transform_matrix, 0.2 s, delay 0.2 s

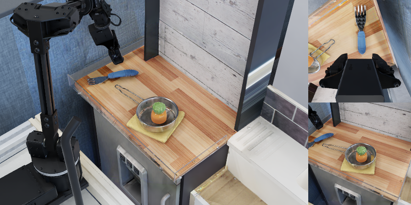R 283 190 93, 24 -11 -96, 44 90 0, 48. Camera -184 -559 816, 43 55 -72, 78 -62 0
matrix: -0.868 0.437 0.238 0.283 0.422 0.899 -0.114 0.190 -0.264 0.001 -0.965 0.093; gripper: 0.048

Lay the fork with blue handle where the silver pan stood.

matrix: -0.869 0.441 0.227 0.281 0.425 0.898 -0.118 0.192 -0.256 -0.006 -0.967 0.096; gripper: 0.049
